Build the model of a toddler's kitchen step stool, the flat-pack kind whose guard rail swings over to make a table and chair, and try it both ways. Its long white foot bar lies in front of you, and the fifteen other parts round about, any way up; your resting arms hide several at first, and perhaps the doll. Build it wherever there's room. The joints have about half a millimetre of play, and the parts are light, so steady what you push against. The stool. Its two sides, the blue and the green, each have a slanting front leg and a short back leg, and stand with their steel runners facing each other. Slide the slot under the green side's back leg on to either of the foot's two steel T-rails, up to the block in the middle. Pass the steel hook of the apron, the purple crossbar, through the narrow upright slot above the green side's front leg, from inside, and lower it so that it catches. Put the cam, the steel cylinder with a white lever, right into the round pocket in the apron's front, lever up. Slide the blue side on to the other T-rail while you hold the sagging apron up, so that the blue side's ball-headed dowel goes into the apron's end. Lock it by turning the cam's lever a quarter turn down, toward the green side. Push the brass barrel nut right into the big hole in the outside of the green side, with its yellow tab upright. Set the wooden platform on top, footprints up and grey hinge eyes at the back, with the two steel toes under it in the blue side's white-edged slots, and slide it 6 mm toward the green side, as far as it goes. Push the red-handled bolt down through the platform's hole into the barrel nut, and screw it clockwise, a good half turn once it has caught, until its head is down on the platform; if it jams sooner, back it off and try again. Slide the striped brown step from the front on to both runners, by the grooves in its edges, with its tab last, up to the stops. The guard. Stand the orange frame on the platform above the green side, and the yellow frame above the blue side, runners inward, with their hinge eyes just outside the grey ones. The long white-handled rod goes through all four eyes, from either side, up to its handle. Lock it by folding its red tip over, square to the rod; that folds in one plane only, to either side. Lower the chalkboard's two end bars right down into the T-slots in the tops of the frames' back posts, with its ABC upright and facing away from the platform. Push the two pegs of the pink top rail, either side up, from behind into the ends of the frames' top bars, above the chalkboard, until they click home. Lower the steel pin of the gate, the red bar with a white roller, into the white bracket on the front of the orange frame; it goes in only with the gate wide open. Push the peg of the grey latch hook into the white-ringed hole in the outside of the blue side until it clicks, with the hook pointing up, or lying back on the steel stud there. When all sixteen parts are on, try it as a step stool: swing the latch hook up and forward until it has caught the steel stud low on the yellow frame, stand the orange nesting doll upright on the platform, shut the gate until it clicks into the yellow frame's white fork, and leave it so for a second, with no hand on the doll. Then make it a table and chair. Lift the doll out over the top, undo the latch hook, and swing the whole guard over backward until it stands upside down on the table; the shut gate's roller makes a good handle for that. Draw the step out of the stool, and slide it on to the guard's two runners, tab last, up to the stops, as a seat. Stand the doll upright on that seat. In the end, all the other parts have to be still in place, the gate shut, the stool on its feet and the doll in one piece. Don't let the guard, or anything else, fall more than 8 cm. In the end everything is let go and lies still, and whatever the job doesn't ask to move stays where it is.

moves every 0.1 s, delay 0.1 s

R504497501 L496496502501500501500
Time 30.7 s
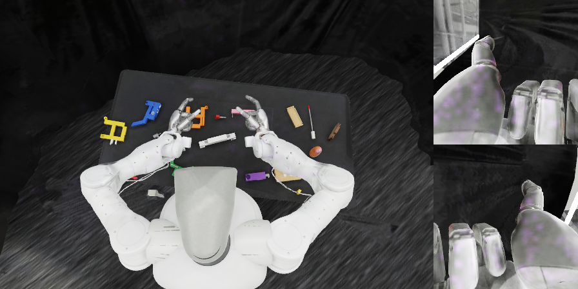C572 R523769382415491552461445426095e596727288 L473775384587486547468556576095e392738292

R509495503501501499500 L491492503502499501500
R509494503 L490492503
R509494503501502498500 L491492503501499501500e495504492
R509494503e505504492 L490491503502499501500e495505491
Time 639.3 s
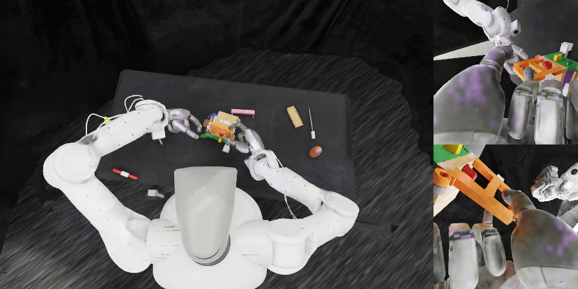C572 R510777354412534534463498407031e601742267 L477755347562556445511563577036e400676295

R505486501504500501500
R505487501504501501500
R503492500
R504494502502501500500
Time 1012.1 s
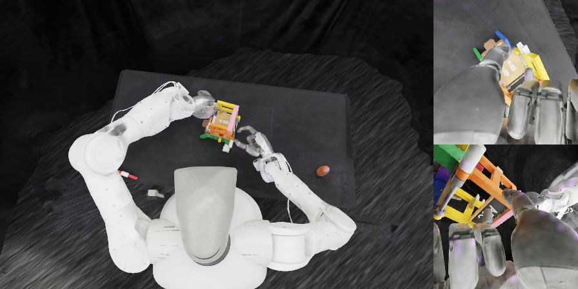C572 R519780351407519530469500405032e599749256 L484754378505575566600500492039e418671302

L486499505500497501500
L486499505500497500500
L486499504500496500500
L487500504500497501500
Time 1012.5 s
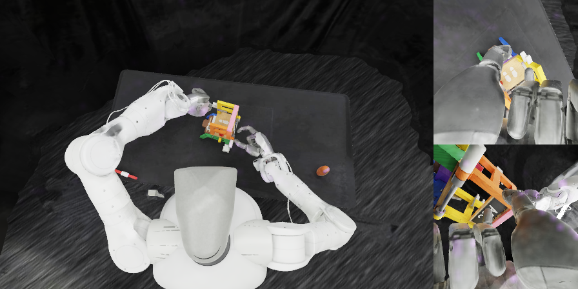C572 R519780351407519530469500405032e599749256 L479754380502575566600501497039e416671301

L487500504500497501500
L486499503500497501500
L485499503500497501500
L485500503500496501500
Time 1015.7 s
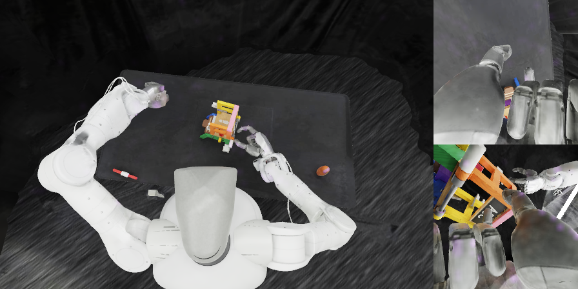C572 R519780351407519530469500405032e599749256 L433754387475578558594504535039e401671292

L487501498499497500496
L486501498499497500500
L485502498499496500500
L485502497499496500500
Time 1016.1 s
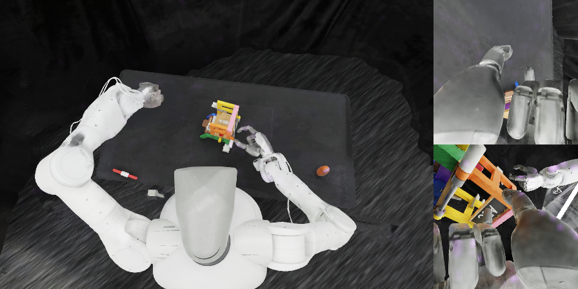C572 R519780351407519530469500405032e599749256 L427755386473578556592504540038e399671291

L486502497499496500500
L486502497499496500500
L485502497499497500500
L487501498500497500500e501497498
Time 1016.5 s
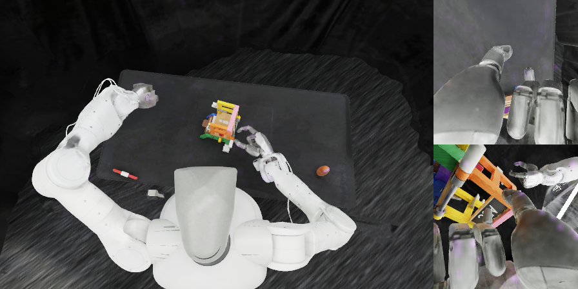C572 R519780351407519530469500405032e599749256 L421755385470579553589504545038e397672290

L487502497500497500500e501496498
L487502496499497500500
L487503496499496500500
L486503496499496500500
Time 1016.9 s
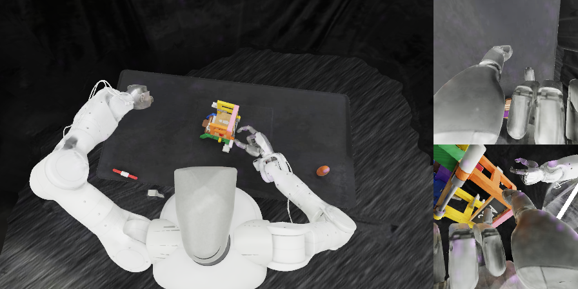C572 R519780351407519530469500405032e599749256 L416756384468580551587504549038e396671288

L486502496499496499500
L486502496498496499500
L486503496498497500500
L487503496499497500500
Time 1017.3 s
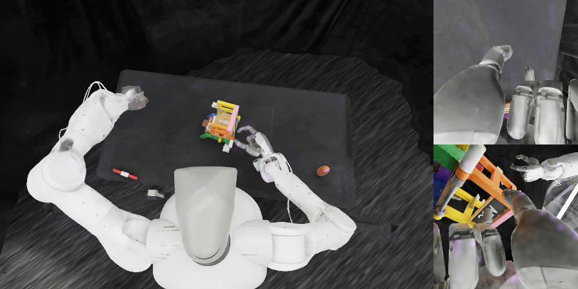C572 R519780351407519530469500405032e599749256 L410757383466581548584504553038e394672287

L488503495499497500500
L488503495499496500500
L487504494499496499500
L487504494499496499500
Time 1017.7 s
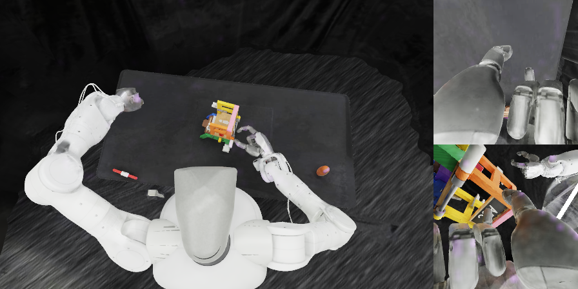C572 R519780351407519530469500405032e599749256 L405759381464582545582505558038e393672286

L487504495499496499500e501497499
L487504495499497499500e502497500
L488503495499497500500
L489503495498497500500
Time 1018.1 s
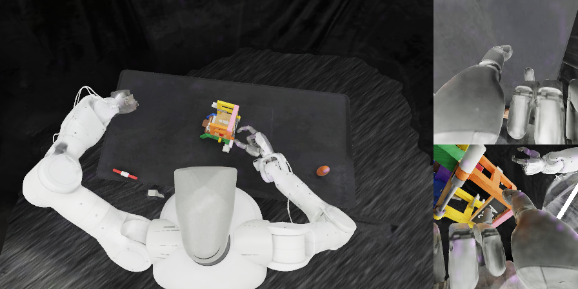C572 R519780351407519530469500405032e599749256 L399760379463583542579504562038e392672285

L489504494498496499500
L488505493499496499500
L488505493499496499500
L488505493498497499500
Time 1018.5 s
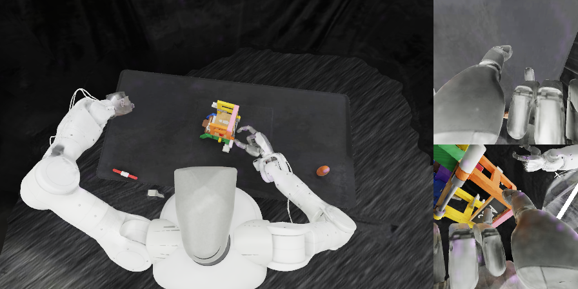C572 R519780351407519530469500405032e599749256 L395762377462584538575504566038e391673283

L488505492498497499500
L488505493499496499500
L488505493499496499500
L490504493498497499500e501498500
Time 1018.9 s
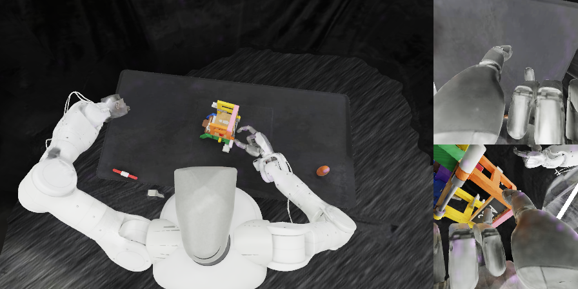C572 R519780351407519530469500405032e599749256 L389765374461586534571505570038e389674282

L490505493498497499500e502498500
L491505493498497499500
L490506492498496499500
L490507491498496499500
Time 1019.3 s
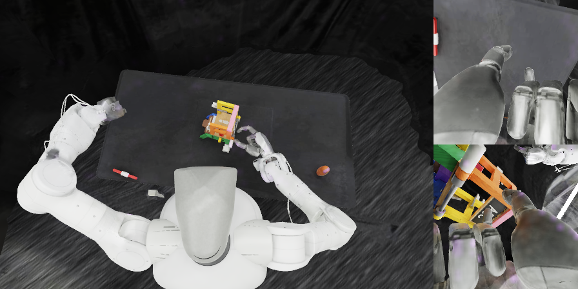C572 R519780351407519530469500405032e599749256 L386766371461587530569505573038e388674282

L490507491499496499500
L490506491499496499500
L490506492498497498500
L491506492498497498500
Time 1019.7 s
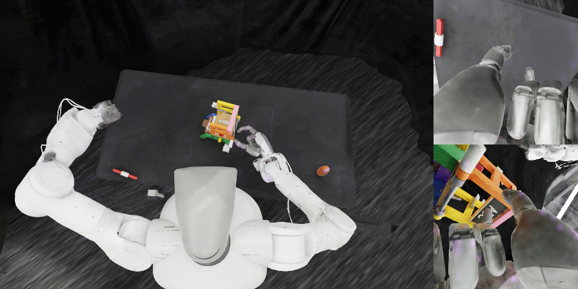C572 R519780351407519530469500405032e599749256 L381769368461588526564506576038e387675280

L492507491498497499500e501499501
L492507491498496499500e502498501
L493507491498497498500
L493508490498497498500
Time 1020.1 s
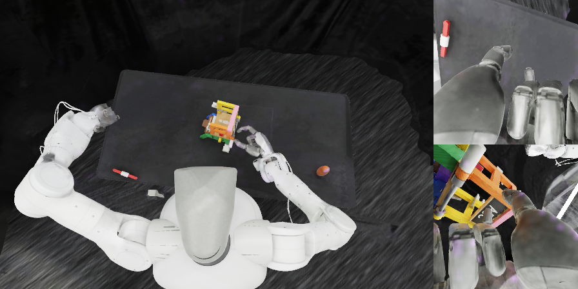C572 R519780351407519530469500405032e599749256 L378772364462590522561506579038e386675280

L492508491498496498500
L492508491498496498500
L492508490498497499500
L493507491498497499500e501499501
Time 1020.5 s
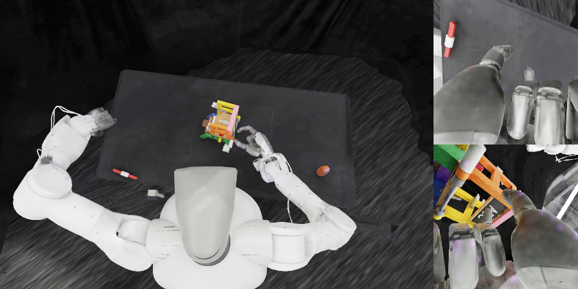C572 R519780351407519530469500405032e599749256 L375775361464592517557507582038e384677279

L494507491498497498500e502499502
L495508490498497498500
L495509489498497498500
L495509489498497498500
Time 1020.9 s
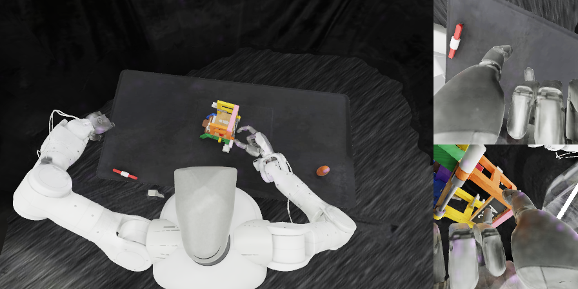C572 R519780351407519530469500405032e599749256 L372778357466593513553508584038e384677279

L495509490498497498500
L495509490497497498500
L495509489497496498500
L496508490498497498500
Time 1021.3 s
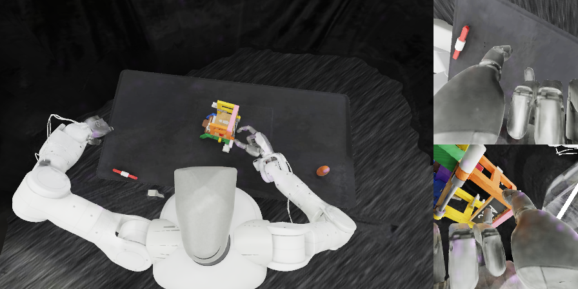C572 R519780351407519530469500405032e599749256 L370782353468594509550509586038e383679278

L497508490498497498500e501500503
L497509490498497498500e502500504
L498510490498497498500
L498510489498497497500
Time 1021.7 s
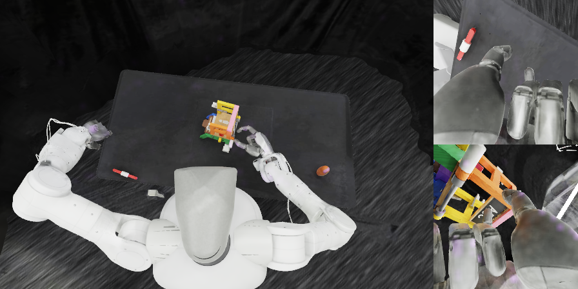C572 R519780351407519530469500405032e599749256 L369786349471595505546510588038e382679278

L498510489497497497500
L498510489497497498500
L498510489498497498500
L498509490498498498500
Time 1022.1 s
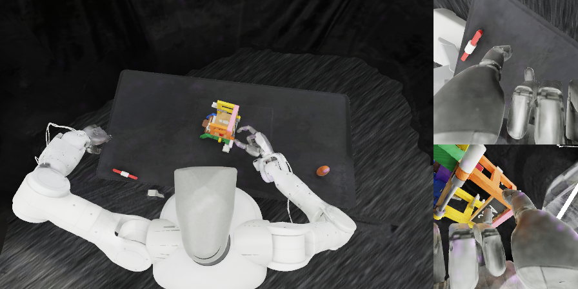C572 R519780351407519530469500405032e599749256 L368790345474597500542511590038e381681277

L499509490498498497500
L501509490497497497500
L501510489497497497500e500503502
L501510489498498497500
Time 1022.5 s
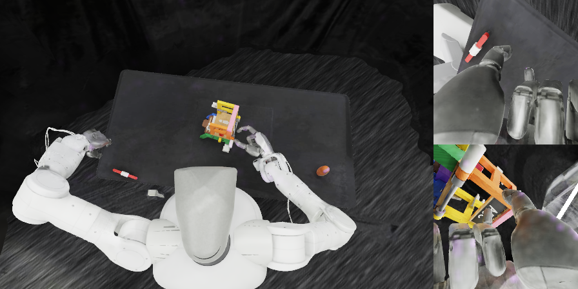C572 R519780351407519530469500405032e599749256 L367794340478597496539513591038e379683277

L501510489498498498500
L501510489497497498500
L501510490497497497500
L501509491498498497500
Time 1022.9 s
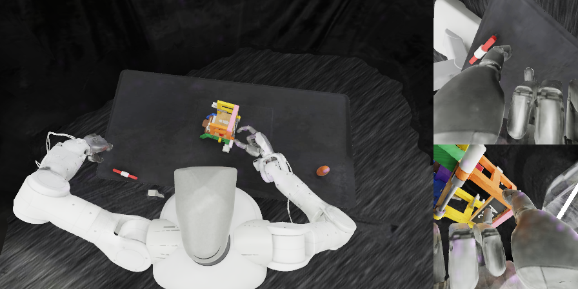C572 R519780351407519530469500405032e599749256 L368798336482598492536514592038e379685277

L502509491498498497500
L503509491498498497500
L503509491498498498500
L503508492498499498500
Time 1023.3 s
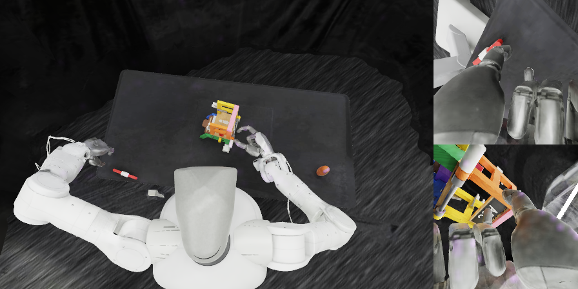C572 R519780351407519530469500405032e599749256 L368802333486598489534515593038e377688276

L503507493498499498500
L502506493498499498500
L502505494498499498500
L502505495
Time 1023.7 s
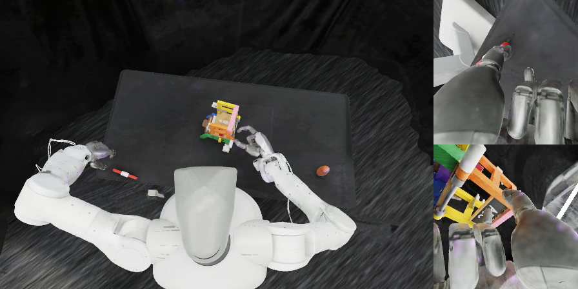C572 R519780351407519530469500405032e599749256 L369804330489598486533517593038e377689276

L502504495499499499500
L501504495499499499500
L501504496499499499500
L501503496499499499500
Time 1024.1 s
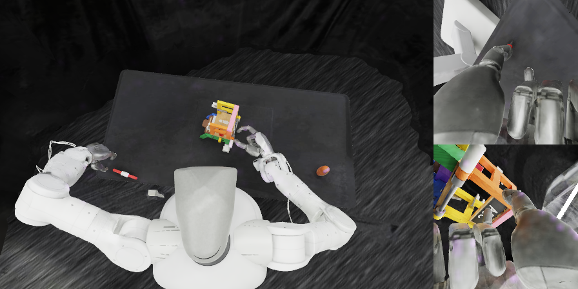C572 R519780351407519530469500405032e599749256 L370806328491598485532518593038e376690275

L501502498
L501502498499500499500
L501502497
L501503496499499499500
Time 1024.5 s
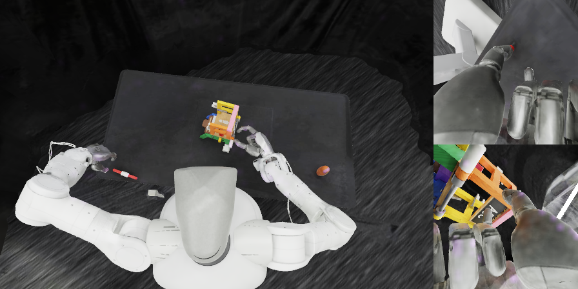C572 R519780351407519530469500405032e599749256 L370807327492598484531518593038e376691275

L502503497
L502503497
L501502497499500499500
L501502497
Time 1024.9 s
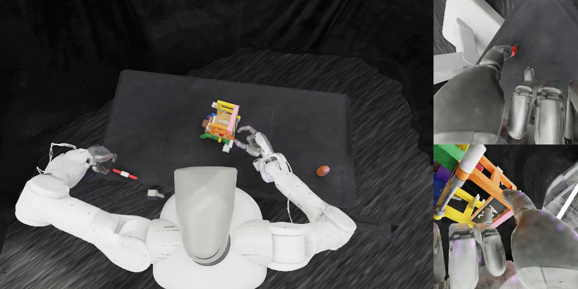C572 R519780351407519530469500405032e599749256 L371808326493598483531518593038e376691275

L501503497499499499500
L501503497
L501503497499499499500
L501502498
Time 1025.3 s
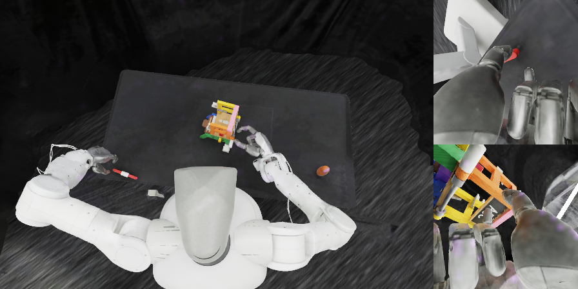C572 R519780351407519530469500405032e599749256 L371809325495598482530519594038e375692275

hold
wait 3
L504502497
L507504495
L504503497499500500500
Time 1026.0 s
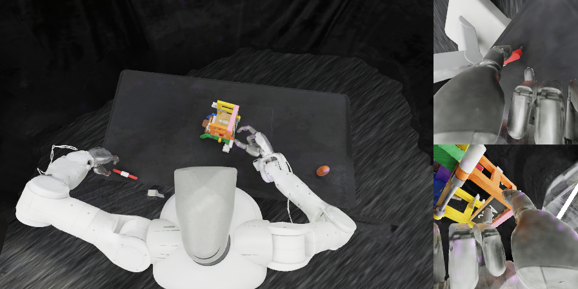C572 R519780351407519530469500405032e599749256 L373810324496598481529519594038e375693275

L503503498
L504505498
L505506497
L505505497
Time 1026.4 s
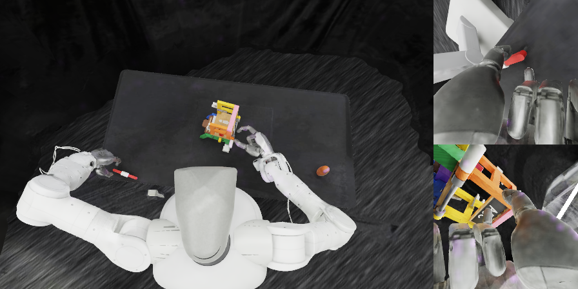C572 R519780351407519530469500405032e599749256 L374812323496598480529520593038e375693275

L504504498
L503504498
L503504498
L502502499
